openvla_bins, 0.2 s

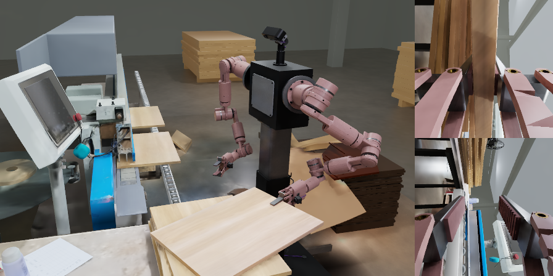R 43 165 2046, -40 21 -89, 5 -97 -25, 44. L 261 266 1544, -72 26 -65, -1 -94 -35, 15. Camera 923, 0 -94 -34

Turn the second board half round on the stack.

128 128 128 128 128 128 140 133 129 125 128 139 131 0
